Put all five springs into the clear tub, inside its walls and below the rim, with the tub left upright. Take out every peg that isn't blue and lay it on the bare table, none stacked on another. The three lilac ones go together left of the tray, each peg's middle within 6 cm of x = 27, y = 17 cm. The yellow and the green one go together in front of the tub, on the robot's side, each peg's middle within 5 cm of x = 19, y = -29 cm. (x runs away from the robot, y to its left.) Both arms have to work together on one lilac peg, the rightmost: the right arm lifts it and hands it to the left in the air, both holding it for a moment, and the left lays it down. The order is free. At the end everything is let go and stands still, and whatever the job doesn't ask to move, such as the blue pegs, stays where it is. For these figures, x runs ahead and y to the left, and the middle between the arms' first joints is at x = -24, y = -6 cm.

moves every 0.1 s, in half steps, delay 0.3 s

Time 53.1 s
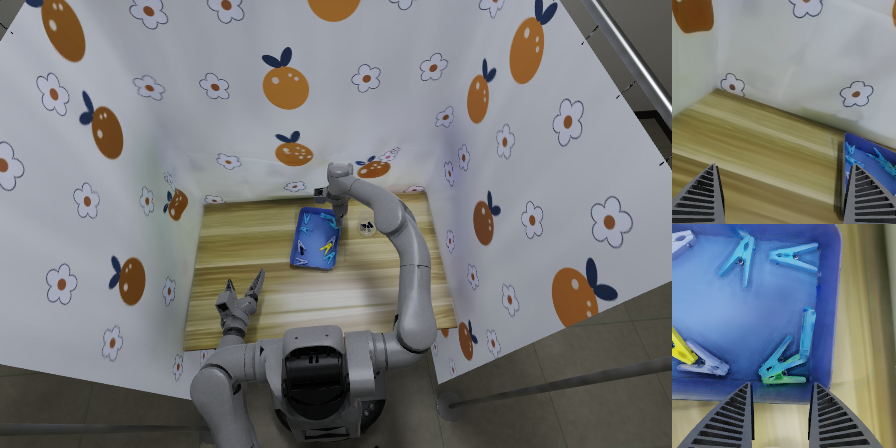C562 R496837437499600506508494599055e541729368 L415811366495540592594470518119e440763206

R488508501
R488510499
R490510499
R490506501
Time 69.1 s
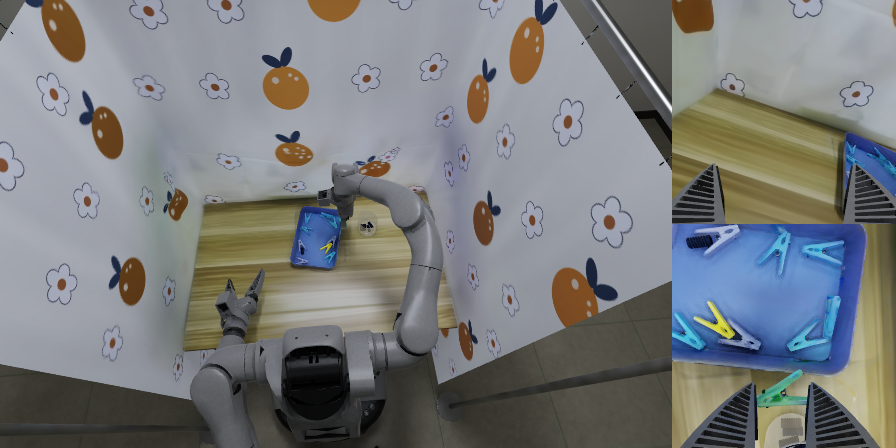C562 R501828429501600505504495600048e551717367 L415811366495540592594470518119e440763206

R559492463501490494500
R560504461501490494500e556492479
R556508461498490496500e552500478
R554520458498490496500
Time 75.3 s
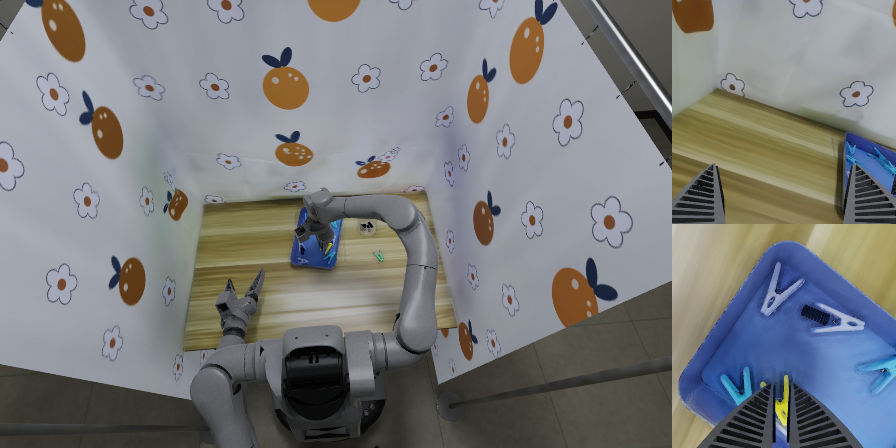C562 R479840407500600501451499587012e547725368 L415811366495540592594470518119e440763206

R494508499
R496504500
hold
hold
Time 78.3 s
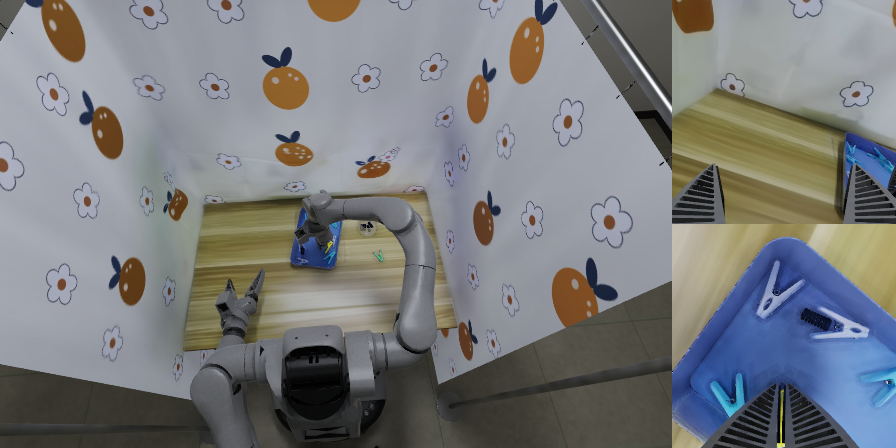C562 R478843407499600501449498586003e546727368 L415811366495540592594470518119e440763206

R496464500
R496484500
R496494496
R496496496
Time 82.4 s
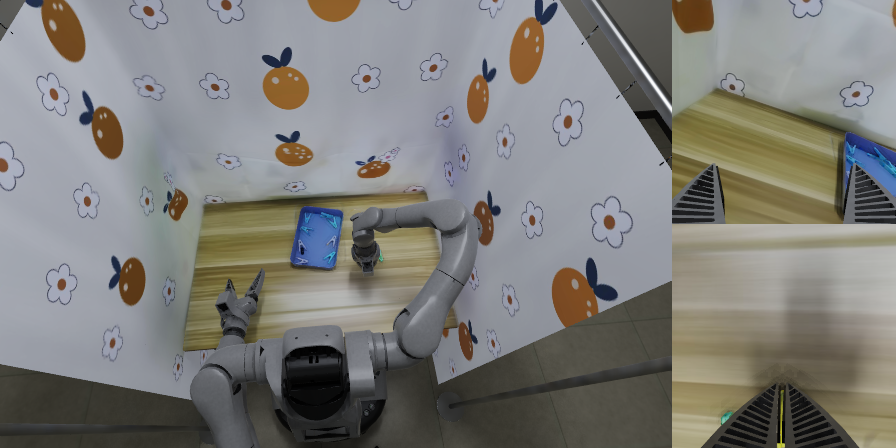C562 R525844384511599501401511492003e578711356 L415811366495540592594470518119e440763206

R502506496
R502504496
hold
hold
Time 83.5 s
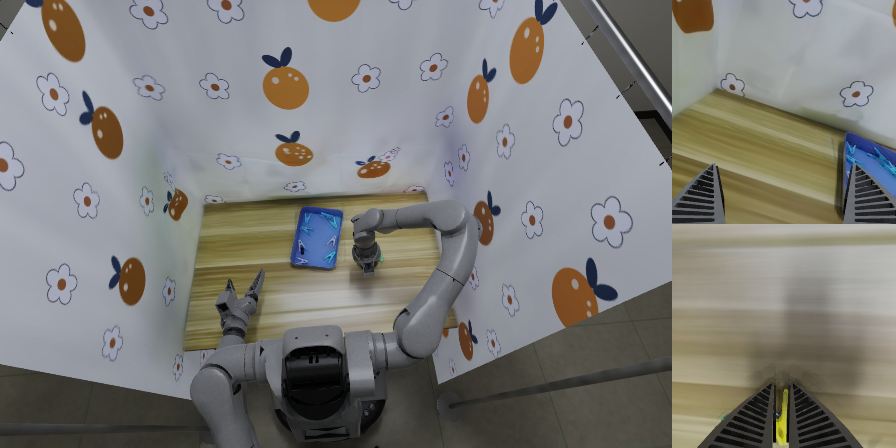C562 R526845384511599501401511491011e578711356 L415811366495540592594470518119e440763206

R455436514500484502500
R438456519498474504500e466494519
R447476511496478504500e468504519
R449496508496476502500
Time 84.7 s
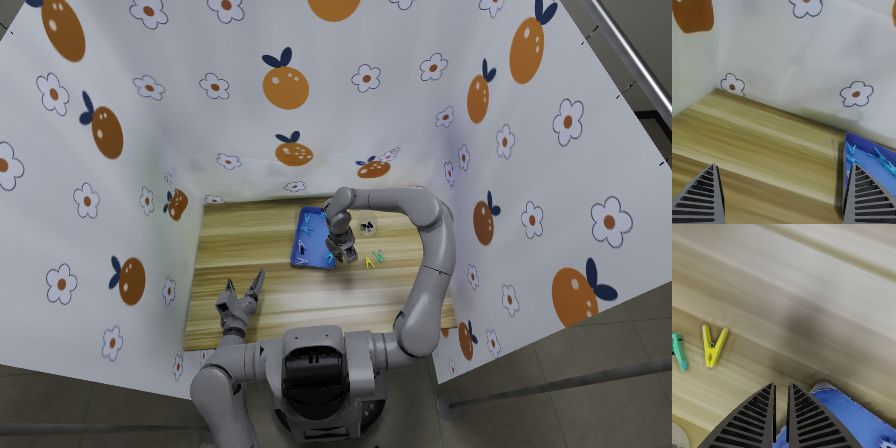C562 R500832389506600498412504453011e560711364 L415811366495540592594470518119e440763206

R447506506498476504500
R435504510496470504500
R447506506496478502500
R448508502498478504500
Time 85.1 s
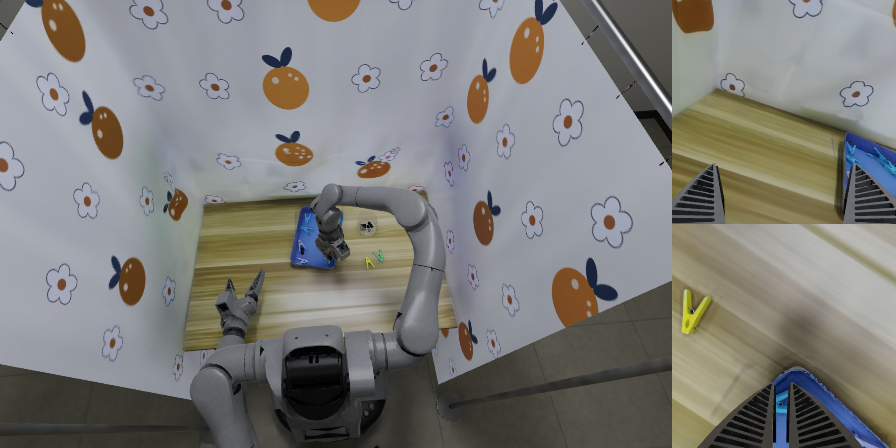C562 R490833391504600497421501439011e552716367 L415811366495540592594470518119e440763206

R433506508497470506500
R448506502496478504500
R450508500496478504500
R433506508497470506500
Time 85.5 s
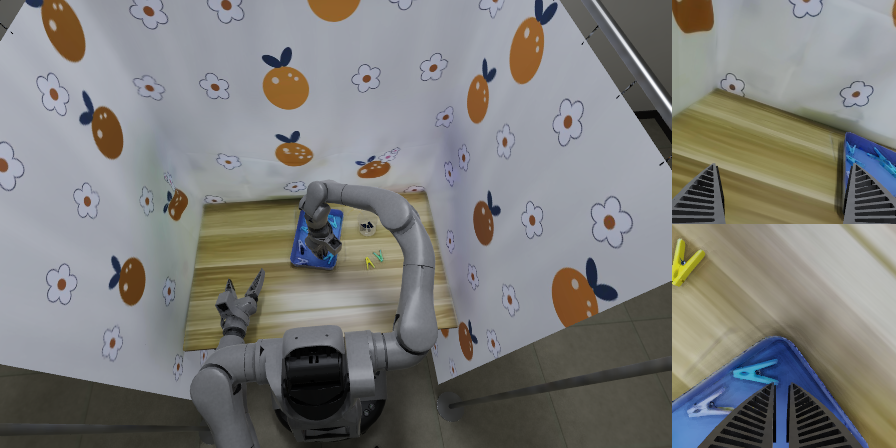C562 R479834393502600496433498425011e541722368 L415811366495540592594470518119e440763206

R448508498496478504500e437506491
R455510490494482501500e445490489
R446494515502478504500
R445496509501480506500
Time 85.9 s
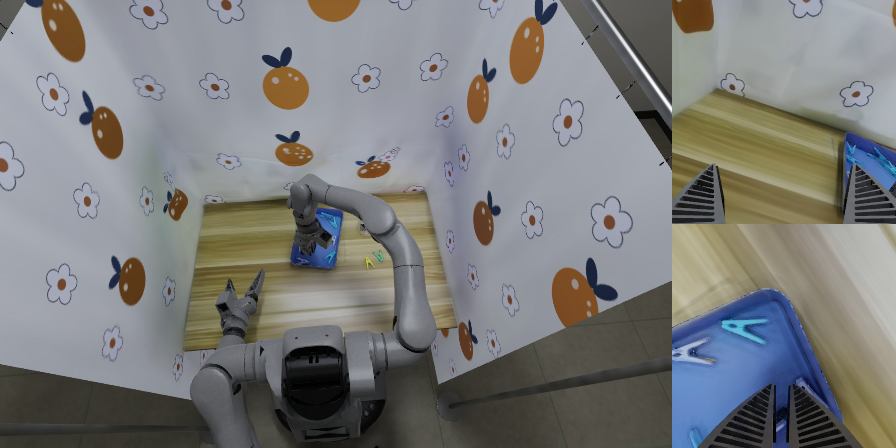C562 R469835395500600494448494415011e529729367 L415811366495540592594470518119e440763206

R461498505500486504500
R476508504500492502500e473484492
R480512504502494502500e479484492
R473506506502494504500
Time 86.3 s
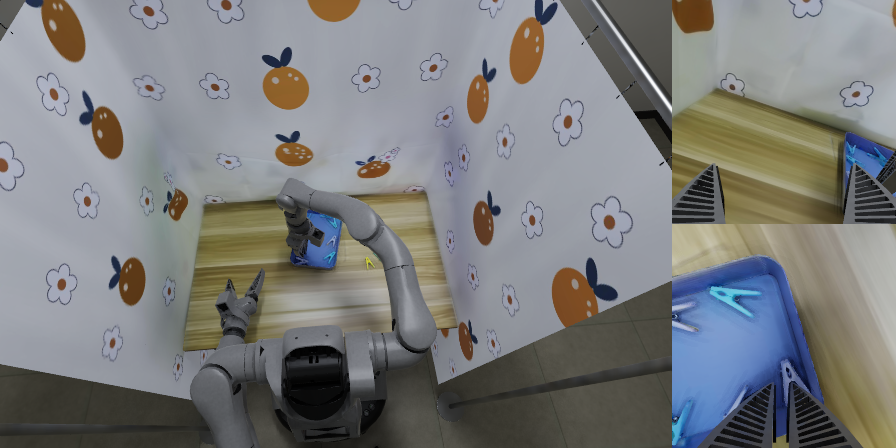C562 R461836396498600492460492409011e520729365 L415811366495540592594470518119e440763206

R480506502
R486508503502496500500
R488510501
R488510501500496502500
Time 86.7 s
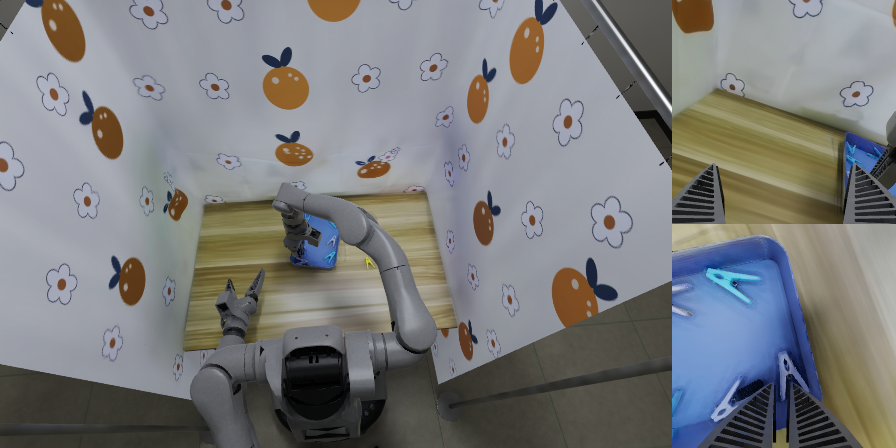C562 R458838396498600492463491407011e516727364 L415811366495540592594470518119e440763206

R490510501e492496497
R490508501e492496497
R486498503502498502500
R490498501
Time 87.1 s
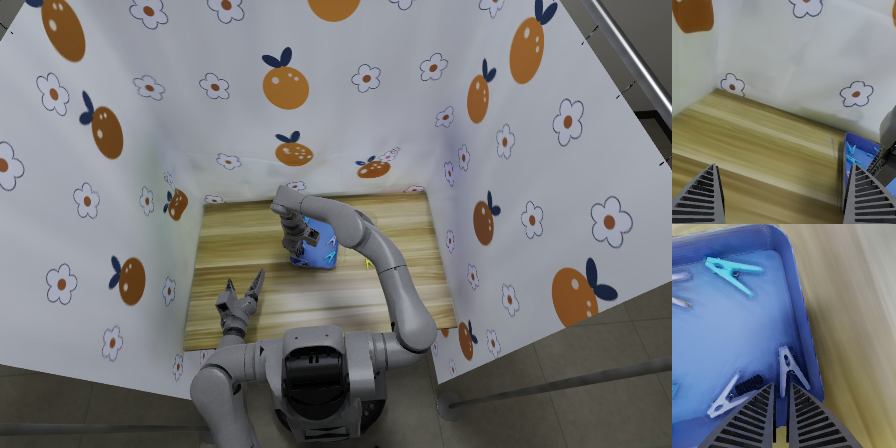C562 R457841396498600492466492406011e514729363 L415811366495540592594470518119e440763206

R494498501
R496496504
R496496502
R496496502
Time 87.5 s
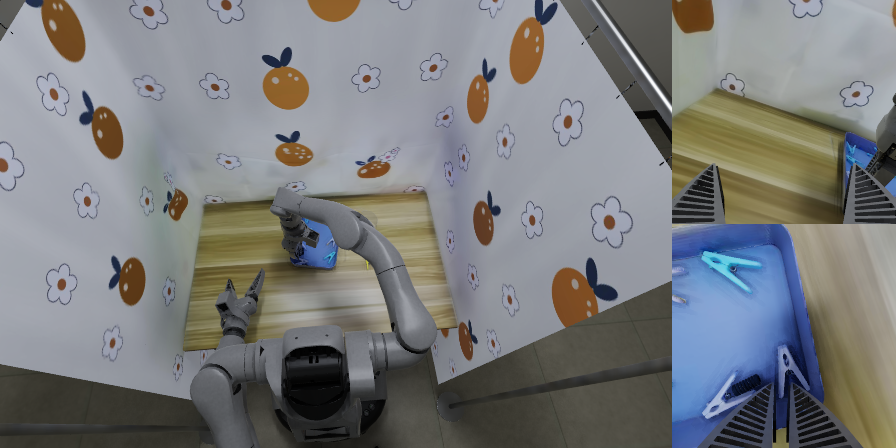C562 R456842396498600492466492406011e513729363 L415811366495540592594470518119e440763206

R496498502
R496498502
hold
hold
hold
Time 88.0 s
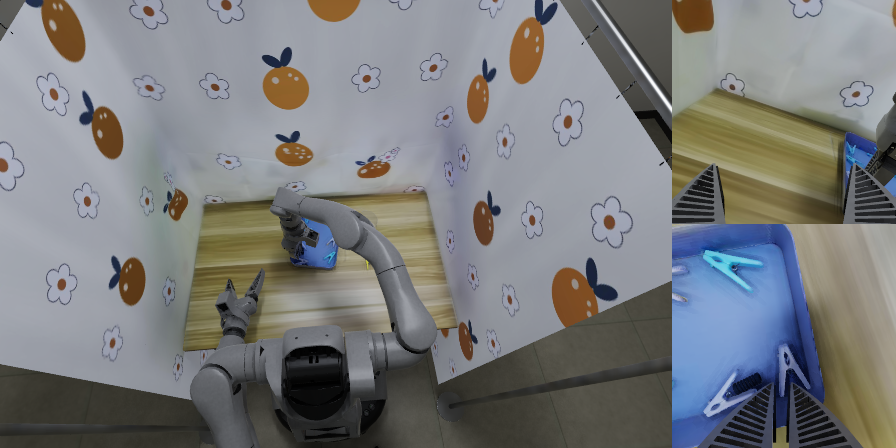C562 R456841396498600492467492406011e513728363 L415811366495540592594470518119e440763206

R498504498
R498508496498498500500
R498510496
R502514500
R502516500
R504516498
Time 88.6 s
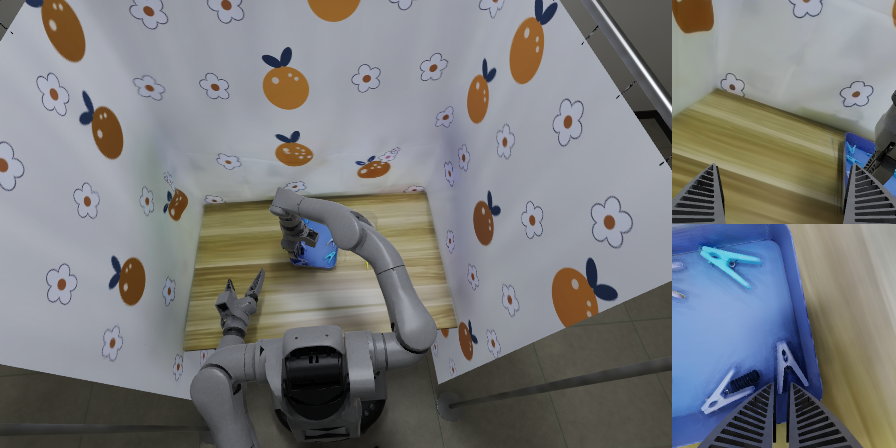C562 R455842396497600492467491406011e513729363 L415811366495540592594470518119e440763206

R504516498
R504514500
R504512502
R504510502
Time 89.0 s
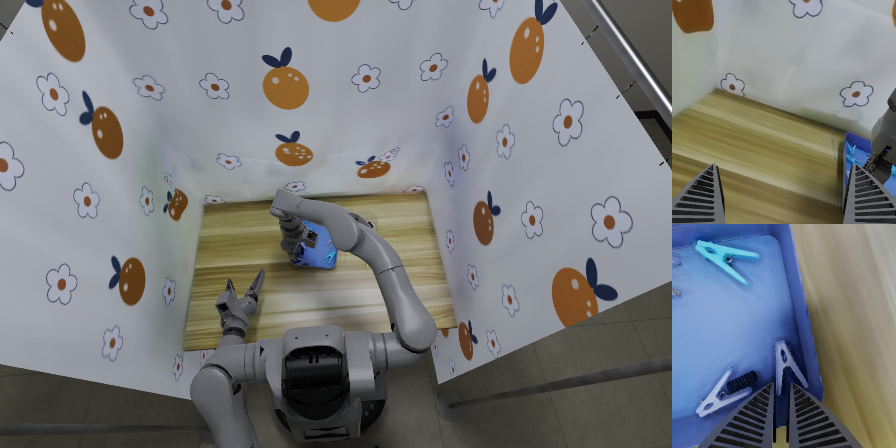C562 R454844396497600491467491406011e512730362 L415811366495540592594470518119e440763206

R504508500502500500489
R504506498500500500489
R502502496
R504502498
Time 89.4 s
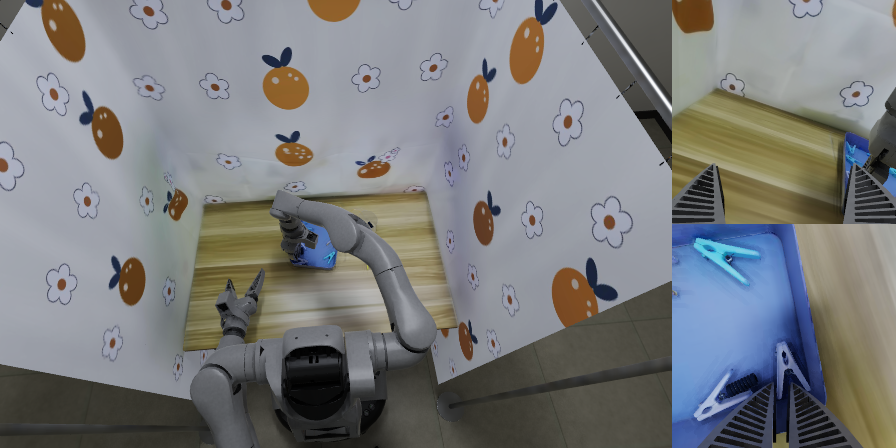C562 R455845396497600492467492406008e512731362 L415811366495540592594470518119e440763206

R506504503
R504500500
R502494500
R502484500
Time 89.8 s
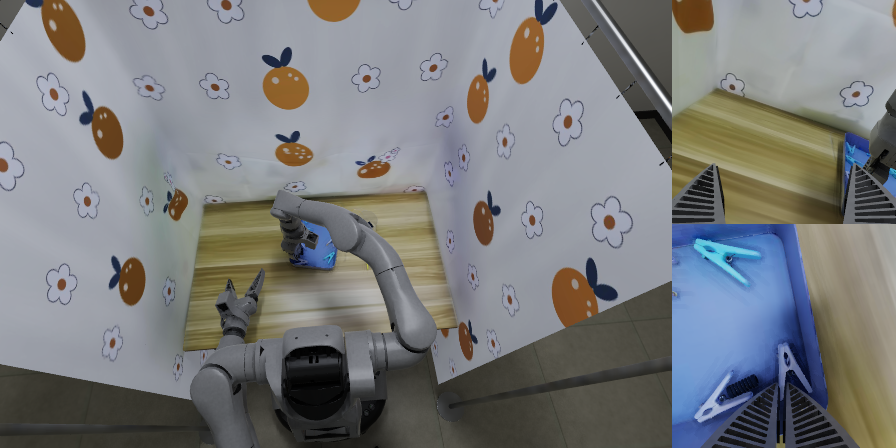C562 R455845396497600492467491406004e513731362 L415811366495540592594470518119e440763206

R502476502
R500466502
R498460500
R498450498
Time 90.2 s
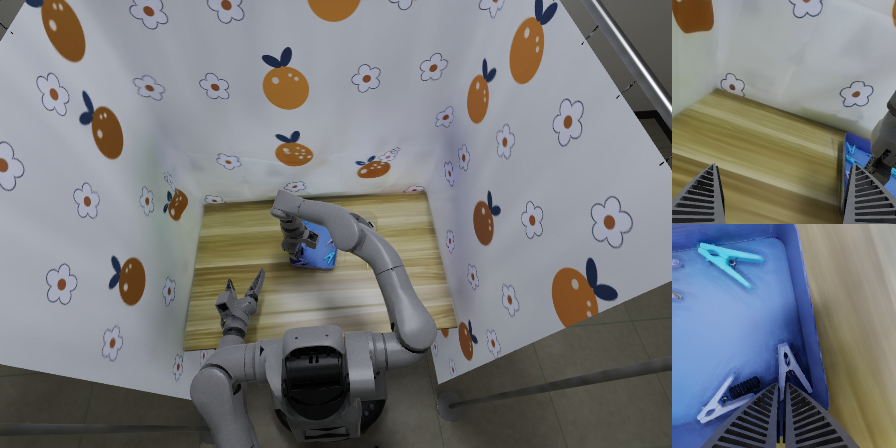C562 R455844396498600492467492406004e513730362 L415811366495540592594470518119e440763206

R498444500
R500462500
R500482500
R498494498
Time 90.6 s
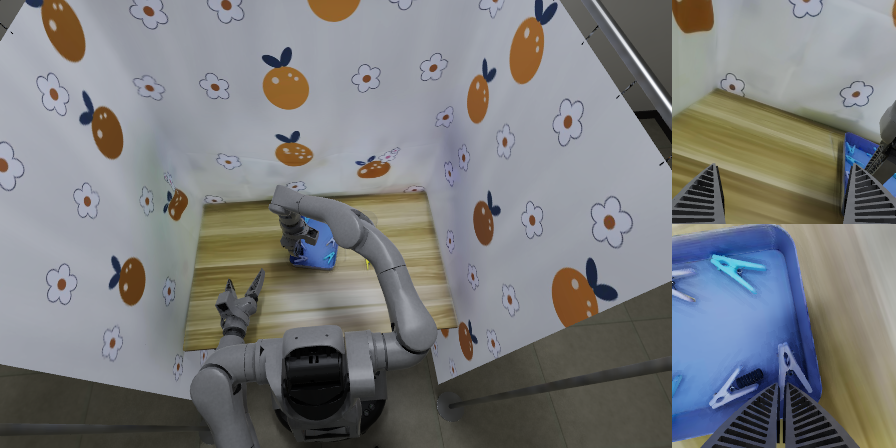C562 R455837396498600492467491406004e514726363 L415811366495540592594470518119e440763206

R498496500
R498496498
R498496498
hold
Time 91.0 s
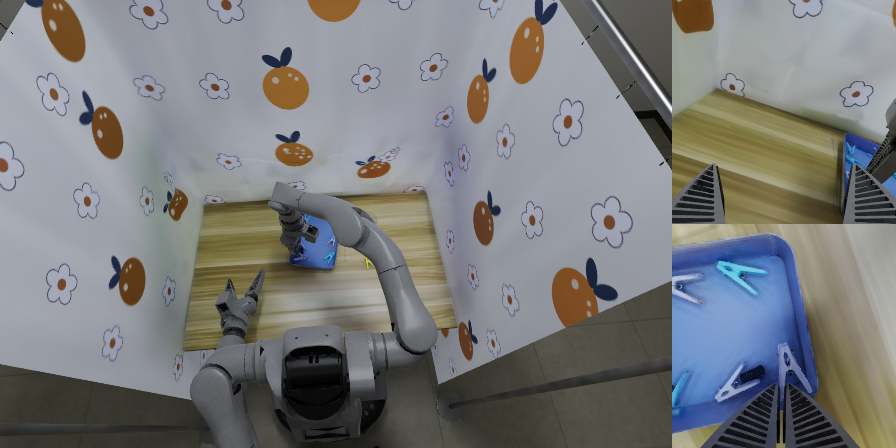C562 R455834397498600492467491406004e514723363 L415811366495540592594470518119e440763206

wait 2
R476494504506506503496
R453488508509512507496
R439492509513516509496
R433498510513518509496
R449500508509514507496
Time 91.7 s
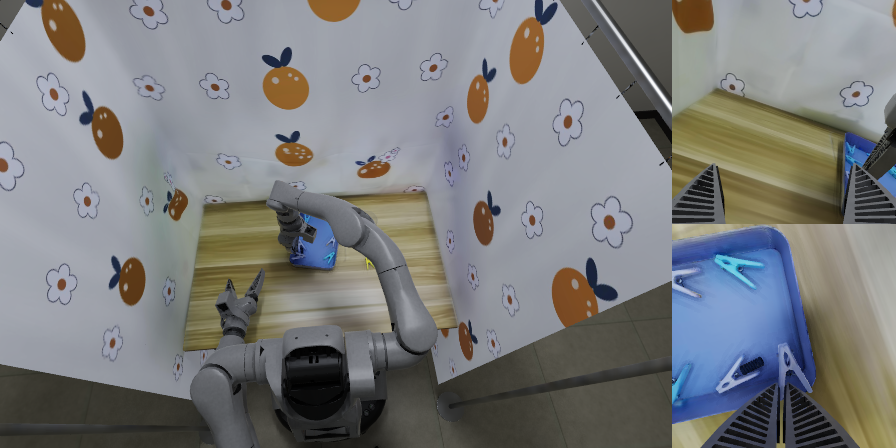C562 R452832397495600494465493407004e513723363 L415811366495540592594470518119e440763206

R447510506509514509496
R433516508513518513496
R443518505511514511496
R453522504509512509496
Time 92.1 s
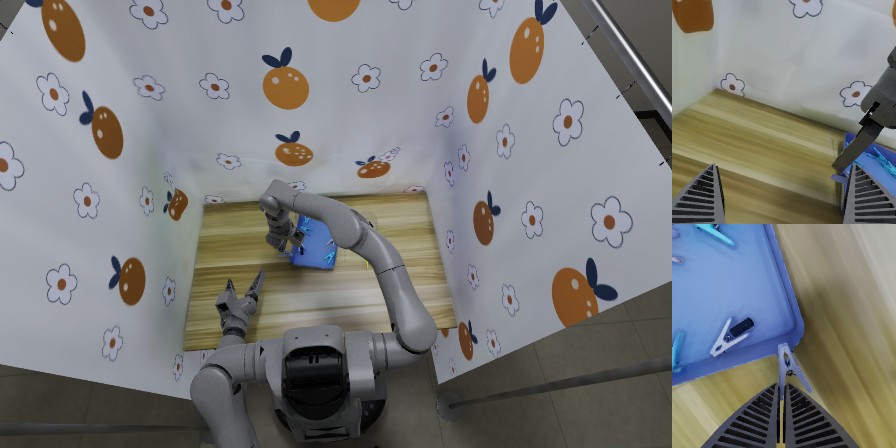C562 R440830399489599504455498411004e510725361 L415811366495540592594470518119e440763206

R455524504507512509496
R456524498505510508496
R470518497503506506496
R480520498502504504496
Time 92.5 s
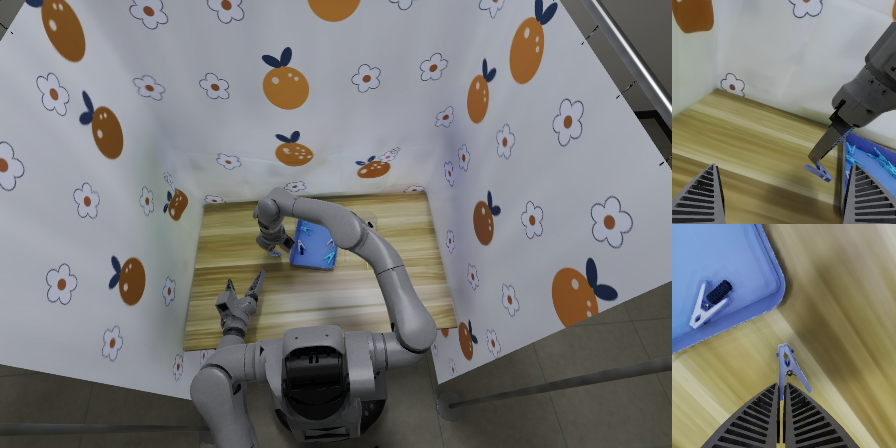C562 R430833401484598512447502416004e510728361 L415811366495540592594470518119e440763206

R486522499
R488522501502504502496
R492520503e495532494
R494518501e495532494
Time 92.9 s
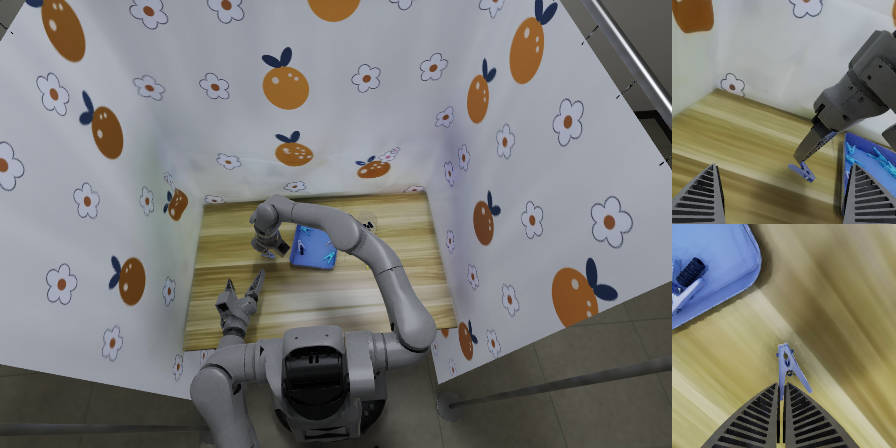C562 R423837401480597516442501419004e509732360 L415811366495540592594470518119e440763206

R502518500
R500514500
R498514498
R498516500
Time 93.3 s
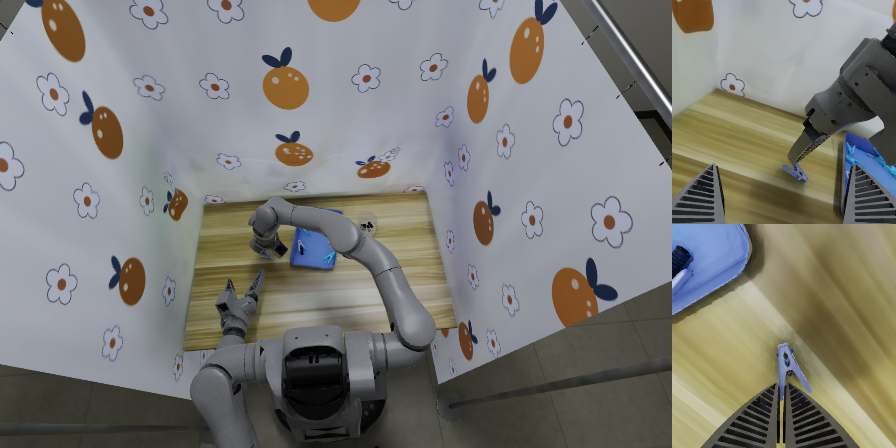C562 R422839402479596517441502419004e507736359 L415811366495540592594470518119e440763206

R500516502
R502512500502500500514
R504508500502500500509e502514498
R502504500500502500508e498514496
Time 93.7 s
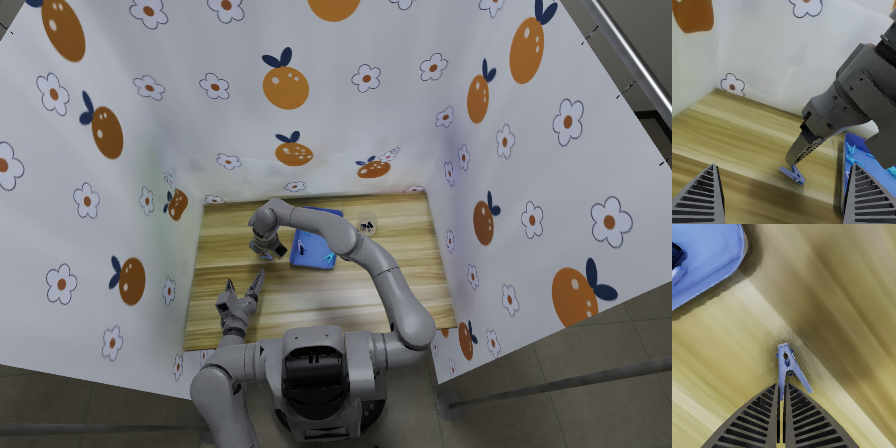C562 R421841402479596517441501420004e507738358 L415811366495540592594470518119e440763206

R506510499
R504506500
R502504500
hold
